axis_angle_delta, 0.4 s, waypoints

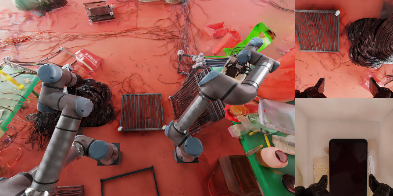R 592 -754 497, 0 0 -100, 62 79 0, 84. L 368 364 717, 49 0 -87, -1 100 -1, 88. Camera -126 -25 1355, 50 1 -86, -3 -100 -3

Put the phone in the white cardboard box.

right position: 0.0 0.0 2.6; rotation: 0.47 0.40 -0.78 0.1; gripper: 8.4
